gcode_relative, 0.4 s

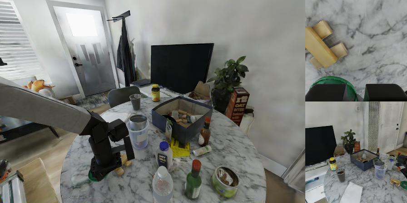R 275 -14 63, -1 0 -100, -50 -87 0, 2. Camera 224 -354 511, 67 59 -45, 64 -77 -5

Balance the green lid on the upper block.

G91 G1 X65.4 Y-14.7 Z-4.6 A-0.3 B-1.6 C-3.1 S0.0
